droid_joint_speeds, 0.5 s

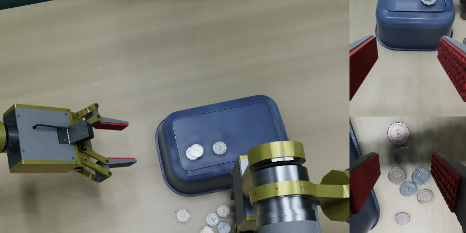R joints -66 103 -163 98 22 -115 1, 321 -86 37, 0 0 -100, -99 17 0, 50. L joints -114 -84 124 -95 -57 80 49, 466 82 103, 0 -75 -66, -100 0 0, 57. Camera 187 62 952, 34 -8 -94, -23 -97 0

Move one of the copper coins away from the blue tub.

[-0.12, 0.04, 0.07, -0.08, -0.17, 0.03, -0.14, 0.59, 0.00, 0.00, 0.00, 0.00, 0.00, 0.00, 0.00, 0.32]
